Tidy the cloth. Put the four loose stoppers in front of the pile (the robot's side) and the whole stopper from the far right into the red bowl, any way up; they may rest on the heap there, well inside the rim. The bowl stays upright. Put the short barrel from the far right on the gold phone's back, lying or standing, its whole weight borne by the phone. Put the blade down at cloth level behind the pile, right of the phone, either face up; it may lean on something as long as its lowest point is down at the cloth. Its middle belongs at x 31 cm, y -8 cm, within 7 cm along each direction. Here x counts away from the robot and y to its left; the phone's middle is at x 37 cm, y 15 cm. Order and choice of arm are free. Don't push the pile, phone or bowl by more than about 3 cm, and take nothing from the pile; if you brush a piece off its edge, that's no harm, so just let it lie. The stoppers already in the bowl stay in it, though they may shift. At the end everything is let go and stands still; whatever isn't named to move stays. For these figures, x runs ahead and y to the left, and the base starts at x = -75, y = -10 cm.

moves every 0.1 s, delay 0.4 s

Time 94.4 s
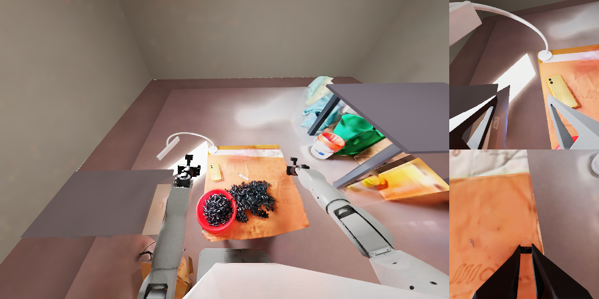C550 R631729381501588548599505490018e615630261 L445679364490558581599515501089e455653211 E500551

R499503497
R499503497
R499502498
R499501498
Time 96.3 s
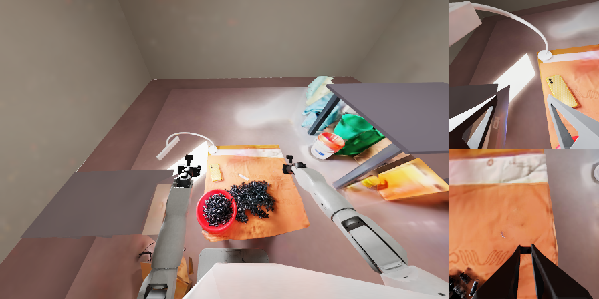C550 R620719380499587549600504495018e619632252 L445679364490558581599515501089e455653211 E500551

R462500500501495501490e493502502
R463499500501495500490
R465497502501496500490
R464496503502496500490
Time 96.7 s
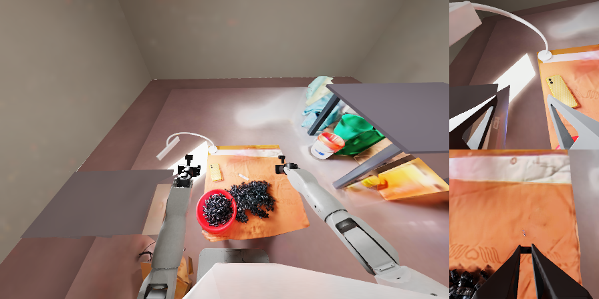C550 R603719379496586550600504502018e615635250 L445679364490558581599515501089e455653211 E500551

R462496503502495501490
R461497502501495501490
R462496504501496500490
R462494505502496500490
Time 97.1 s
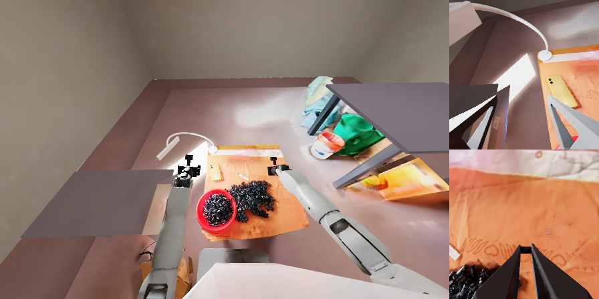C550 R589721378493587549600504508018e611637250 L445679364490558581599515501089e455653211 E500551

R460494505502495501490
R460495504502495501490
R463496504502495500490
R463496504502496500490
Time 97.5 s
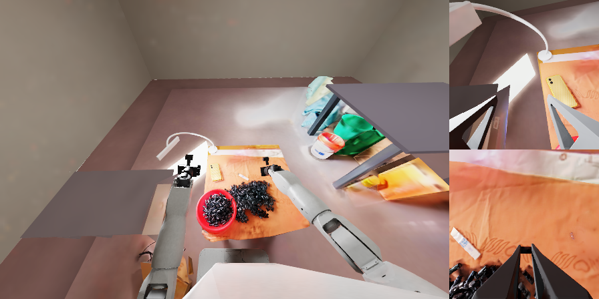C550 R575721377490586550599504514018e607638251 L445679364490558581599515501089e455653211 E500551

R462495505502496501490
R463495505502496501490e488498511
R464495504502495500490e489497511
R466494506502496500490
